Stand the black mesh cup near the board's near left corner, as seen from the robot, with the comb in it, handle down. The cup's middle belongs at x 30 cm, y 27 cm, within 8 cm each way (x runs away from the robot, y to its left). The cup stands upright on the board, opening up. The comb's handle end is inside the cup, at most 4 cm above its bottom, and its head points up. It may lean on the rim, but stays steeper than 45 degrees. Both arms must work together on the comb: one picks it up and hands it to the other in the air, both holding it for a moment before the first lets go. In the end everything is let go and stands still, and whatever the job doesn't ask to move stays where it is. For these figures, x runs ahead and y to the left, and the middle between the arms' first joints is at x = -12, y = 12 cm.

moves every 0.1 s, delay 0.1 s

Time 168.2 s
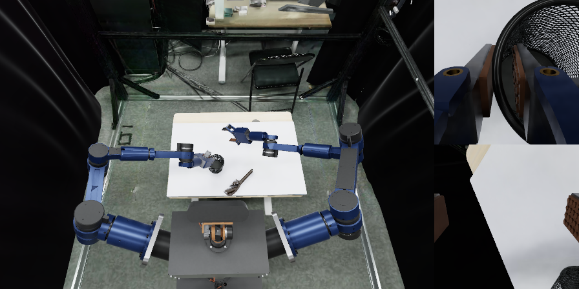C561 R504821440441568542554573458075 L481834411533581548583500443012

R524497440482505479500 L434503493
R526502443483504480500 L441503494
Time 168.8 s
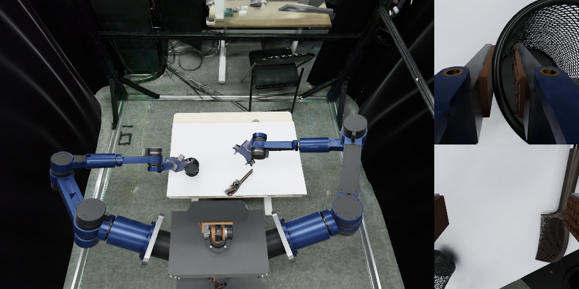C561 R525826403486598513571519433075 L449836407532581548583500444012

R516520467490501491500 L497500500
R511515479494501494500
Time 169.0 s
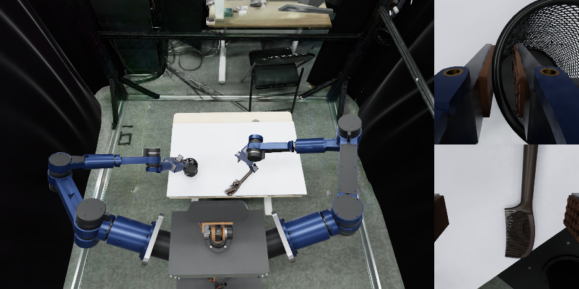C561 R529830394495600504572507431075 L448836407532581548583500444012

R505509488497501497500
R502504494
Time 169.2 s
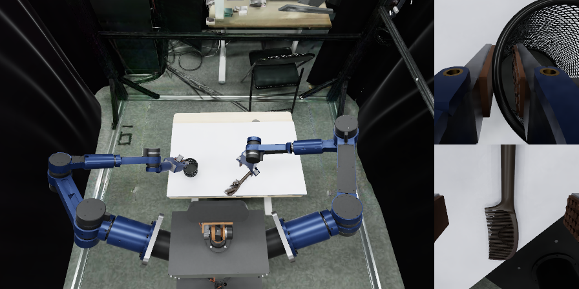C561 R531833391499600501572501430075 L448836407532581548583500444012

R501501498
hold
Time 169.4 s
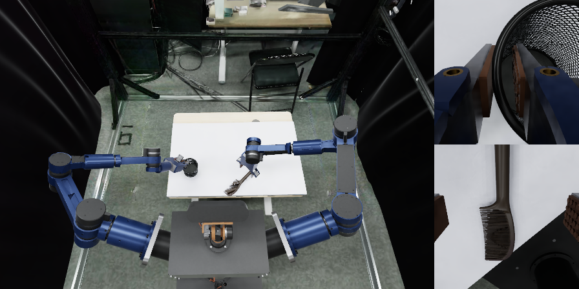C561 R532833390500600500572500430075 L448836407532581548583500444012

hold
R499506501500500500470 L500503500
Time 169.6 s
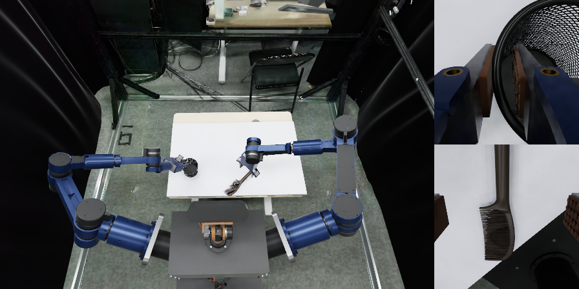C561 R532834390500600500572500430075 L448836407532581548583500444012

R499511501500500500470 L500506500
R499523501500499500479 L499510500
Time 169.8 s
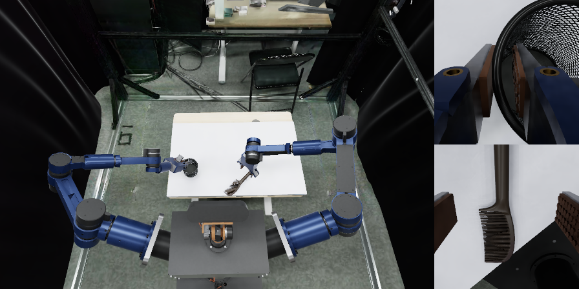C561 R532835390500600500571500430057 L448837406532581548583500444012

R499533502 L499512500499500501490
R499537500 L500511499
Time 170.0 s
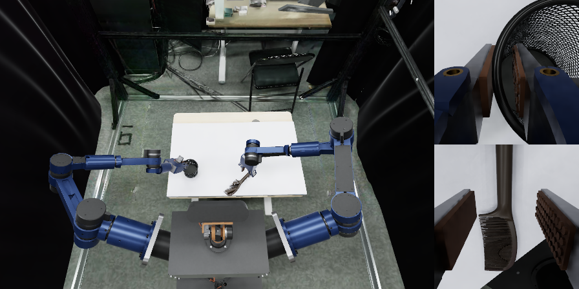C561 R531841391500600501572501430043 L448839406532582548583500444012

R499538500 L501509499
R500530499 L500506500
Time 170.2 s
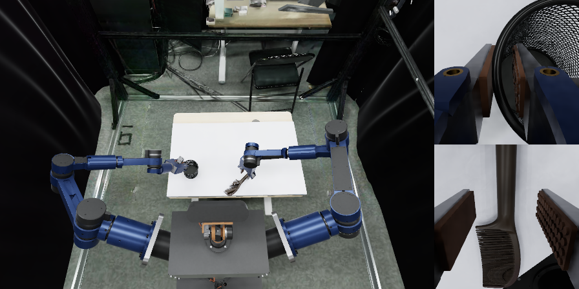C561 R531849391500600501572501430044 L448841406532582548583500444012

R500522498 L500503500
R500514499 L500502500500500500531
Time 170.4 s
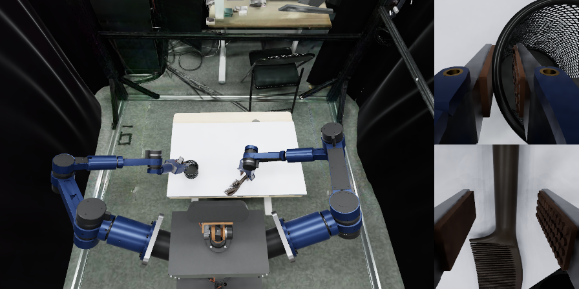C561 R531855391500600500572500430044 L448842406532582548583500444012

R500508499 L500501500500500500531
R500504500499500500485 L500493499500500500525
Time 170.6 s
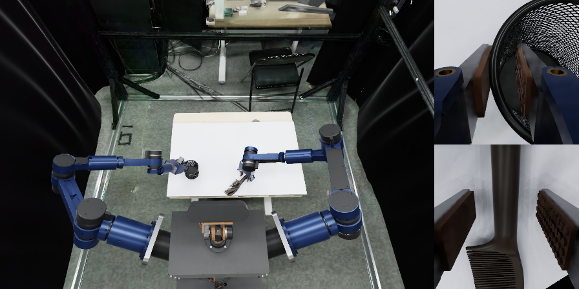C561 R531857391500600500572500430044 L448842406532582548583500444026

R500501500499500500485 L500486500500500500507
R500500500500500500475 L502470501498498498519
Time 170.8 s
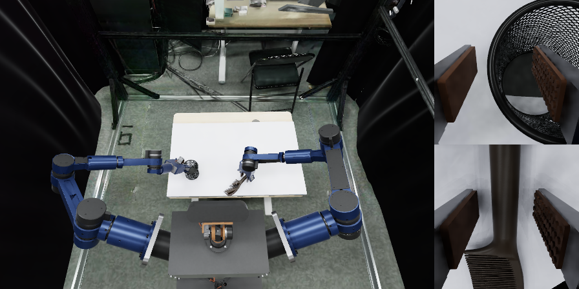C561 R531858391500600499572500430034 L448841406532582547583500444041

R500500499500500500486 L504456502495496496519
R500499499500500500478 L510445505490493491512
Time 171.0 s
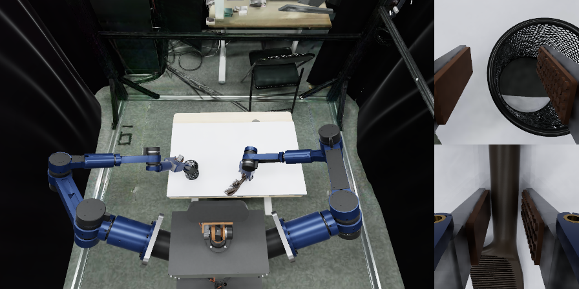C561 R531858391500600499572500430020 L449833406533583545584496446052

R500497500500500500482 L515439506486489487500
R499489499499501501483 L518438509482486485500
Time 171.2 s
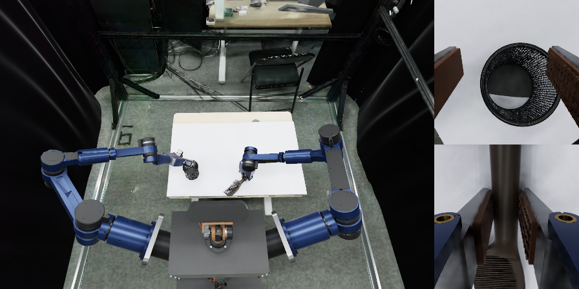C561 R531858391500600499572500431018 L451821405537584539586484452059

R497482498498502502483 L521438508480485482500
R490477496493506508490 L521438508479484481500
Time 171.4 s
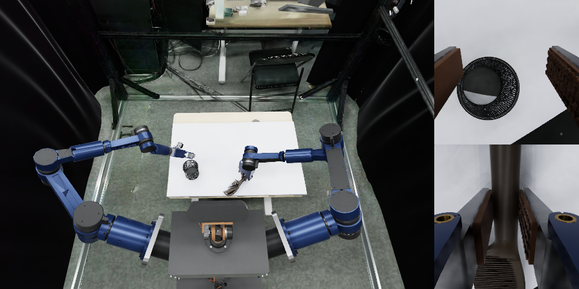C561 R530855390499600498571500430018 L456808406544584531588467465059

R484474492488511513490 L521439508479485482500
R476472499486516518490 L522449508482487484500
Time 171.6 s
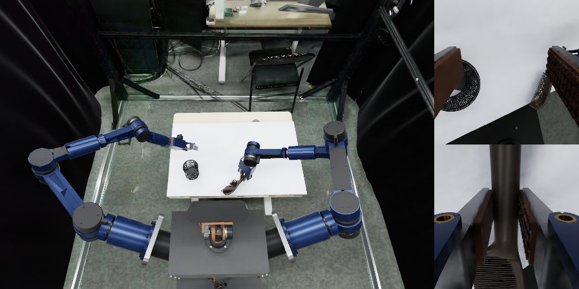C561 R527850387491599490567499426018 L461794408553581523584449482059

R467470504485520522490 L523460507484488486500
R467465517487522522490 L521480506489492491500
